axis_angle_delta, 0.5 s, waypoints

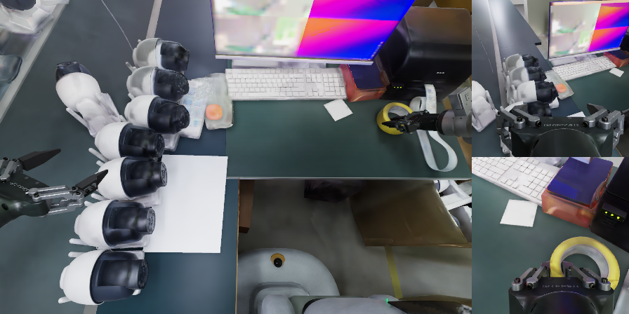R 569 -323 32, 49 32 -81, 54 -84 0, 21. L 298 454 362, 74 -34 -58, -39 -92 5, 102. Camera 146 191 749, 38 0 -93, 0 -100 0

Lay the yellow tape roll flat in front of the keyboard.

right position: -2.6 6.6 4.6; rotation: 0.09 -0.07 0.99 4.6; gripper: 0.0
